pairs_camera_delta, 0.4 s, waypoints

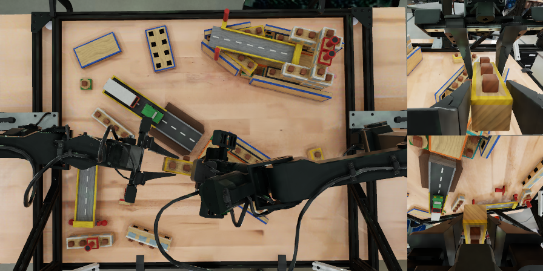R -12 80 659, -62 -1 79, -17 98 -13, 31. L -70 66 633, 95 21 25, -18 97 -14, 31. Camera 851, 0 -2 -100

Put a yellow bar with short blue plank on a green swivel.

R: position x=+1 y=+1 z=+0 grip=-31 | L: position x=-1 y=+0 z=+1 rotation rx=+0.1 ry=-0.4 rz=+0.0 grip=+16
